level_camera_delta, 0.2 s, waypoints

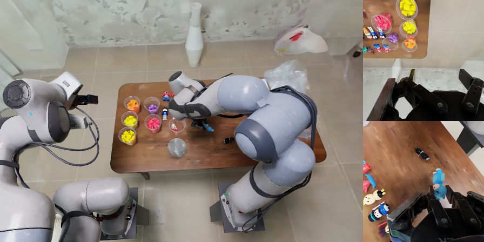R 128 966 474, 45 86 -25, -46 -2 -89, 30. L -390 696 449, -1 87 50, -100 2 -6, 88. Camera 1090, 0 89 46, 100 0 0

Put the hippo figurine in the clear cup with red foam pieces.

R450468497507420550471 L500500500
